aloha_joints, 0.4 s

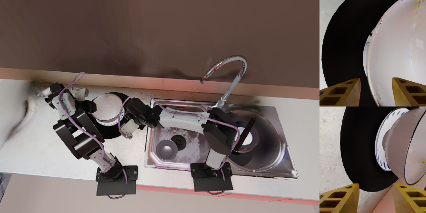R joints 60 98 69 -20 3 -86, 236 161 339, 38 54 -76, 43 62 66, 36. L joints 37 93 70 -55 24 30, 303 375 332, 40 -21 -89, 3 -97 25, 33. Camera -163 36 1095, 52 -3 -85, -4 -100 1
[0.646, 1.618, 1.225, -0.965, 0.422, 0.517, 0.35, 1.056, 1.717, 1.197, -0.341, 0.061, -1.504, 0.38]

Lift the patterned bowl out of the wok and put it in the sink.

[0.612, 1.688, 1.174, -0.816, 0.408, 0.468, 0.29, 1.056, 1.717, 1.197, -0.341, 0.061, -1.504, 0.37]
